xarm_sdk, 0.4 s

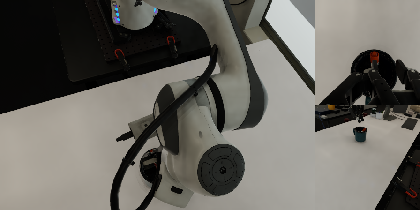R 600 -115 169, -46 -4 -89, -5 100 -2, 34. Camera 832 -216 825, -47 18 -86, 35 94 0
arm.set_servo_cartesian([599.6, -115.4, 169.1, -178.6, -27.7, -177.7])
arm.set_gripper_position(331)

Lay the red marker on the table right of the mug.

arm.set_servo_cartesian([635.8, -133.8, 150.3, -180.1, -30.8, -177.8])
arm.set_gripper_position(324)
